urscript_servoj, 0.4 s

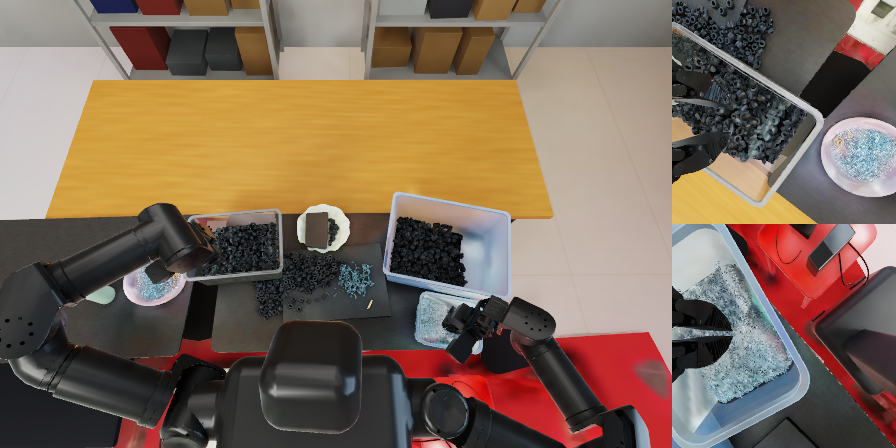R joints 86 -64 -66 -129 25 -34 62, 195 -387 67, 3 13 -99, 64 76 12, 5. L joints 30 125 42 -123 -72 -70 -6, 385 302 215, 25 4 -97, 77 60 23, 30. Camera 58 -32 1170, 40 -1 -92, -1 -100 1
servoj([1.5022, -1.1208, -1.1502, -2.2494, 0.4414, -0.5934, 1.0888]) # right
rq_move(241) # right
servoj([0.5150, 2.1748, 0.7307, -2.1451, -1.2562, -1.2292, -0.1116]) # left
rq_move(174) # left

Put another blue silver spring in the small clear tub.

servoj([1.5023, -1.1152, -1.1596, -2.2509, 0.4351, -0.6006, 1.0942]) # right
rq_move(175) # right
rq_move(173) # left
